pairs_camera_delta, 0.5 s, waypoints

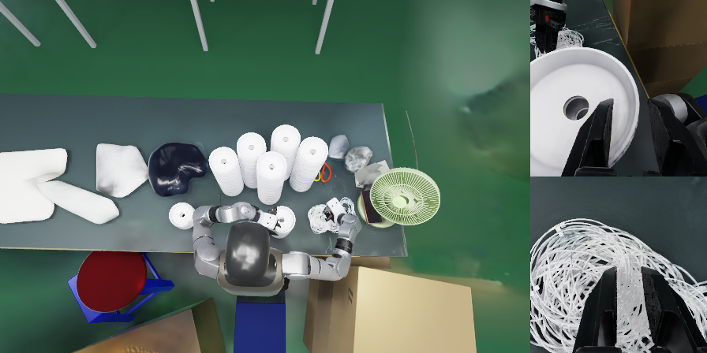R 276 156 1146, -36 -18 92, 82 -52 22, 18. L 48 206 968, 73 50 46, -37 86 -34, 27. Camera 1155, 1 -35 -94

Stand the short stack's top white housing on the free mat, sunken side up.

R: position x=+0 y=+0 z=+0 rotation rx=-0.1 ry=+0.2 rz=+0.6 grip=-18 | L: position x=+1 y=+1 z=+0 rotation rx=+0.0 ry=-0.1 rz=+0.1 grip=-27
